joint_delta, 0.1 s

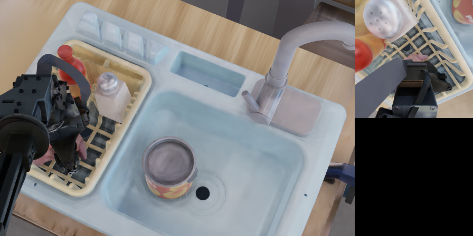R joints 28 7 23 1 59 64, 264 142 21, 0 2 -100, -60 -80 -2, 37. Camera 97 -110 708, 36 18 -92, 45 -89 0

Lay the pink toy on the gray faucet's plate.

R499501496504502497463
